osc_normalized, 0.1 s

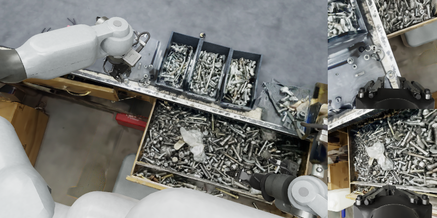R 249 -165 3, 11 54 -84, -1 -84 -54, 2. L 466 268 34, 0 0 -100, -94 34 0, 30. Camera 105 16 1010, 28 8 -96, 29 -96 0

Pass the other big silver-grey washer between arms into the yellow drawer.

[-0.057, -0.130, -0.069, -0.027, -0.003, 0.022, 1.00, 0.000, 0.000, 0.000, 0.000, 0.000, 0.000, 0.34]
